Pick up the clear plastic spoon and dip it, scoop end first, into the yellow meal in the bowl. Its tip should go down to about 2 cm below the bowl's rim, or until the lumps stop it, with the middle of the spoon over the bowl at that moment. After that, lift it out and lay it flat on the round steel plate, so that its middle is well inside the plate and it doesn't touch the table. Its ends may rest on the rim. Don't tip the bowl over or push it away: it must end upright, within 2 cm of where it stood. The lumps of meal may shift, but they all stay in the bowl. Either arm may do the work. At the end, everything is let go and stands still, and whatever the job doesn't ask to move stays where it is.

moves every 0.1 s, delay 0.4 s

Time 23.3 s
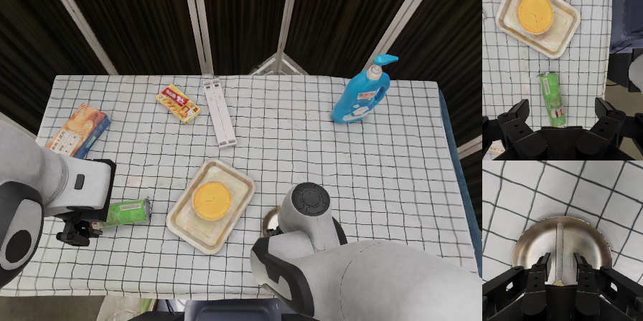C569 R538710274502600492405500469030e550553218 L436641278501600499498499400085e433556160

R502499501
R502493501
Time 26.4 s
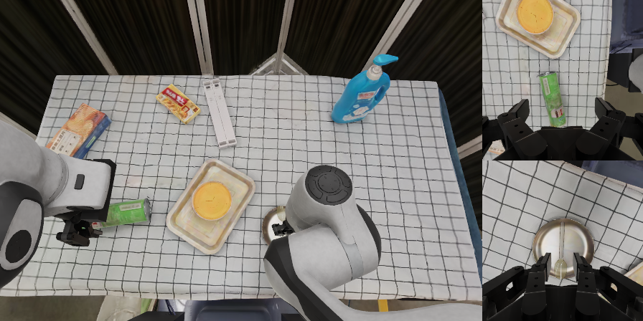C569 R538685274502600493405500468030e567548193 L436641278501600499498499400085e433556160

R499498500
R499498500
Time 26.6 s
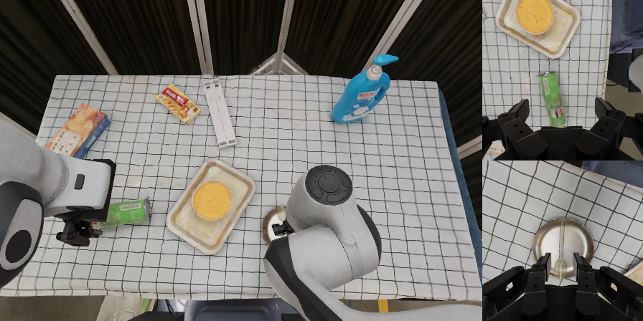C569 R538685274502600493405500468030e567548192 L436641278501600499498499400085e433556160

R500498500
R500498500
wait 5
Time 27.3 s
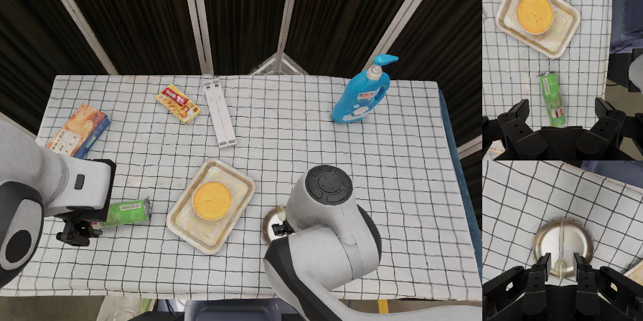C569 R538685274502600493405500468030e567548192 L436641278501600499498499400085e433556160

hold
hold
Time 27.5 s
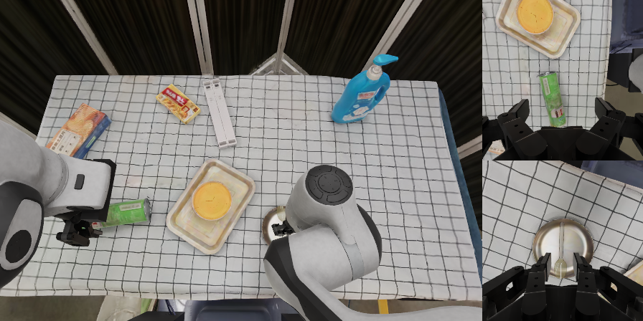C569 R538685274502600493405500468030e567549192 L436641278501600499498499400085e433556160

hold
hold
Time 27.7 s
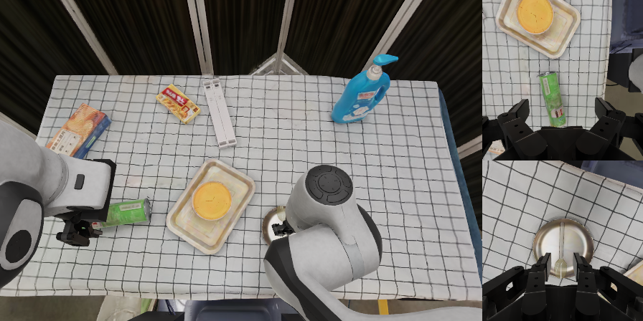C569 R538684274502600493405500468030e567549192 L436641278501600499498499400085e433556160

done
